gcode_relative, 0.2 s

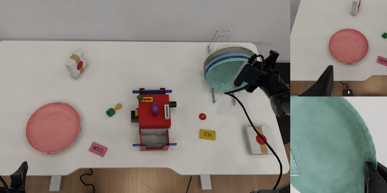R 441 -370 225, 89 1 -46, 44 -28 85, 4. L 86 316 309, 75 3 -66, 2 -100 -2, 100. Camera -2 1 854, 44 -2 -90, -1 -100 2

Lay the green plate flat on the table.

T1 G91 G1 X-1.2 Y0.5 Z27.0 A0.0 B0.0 C0.0 S0.0
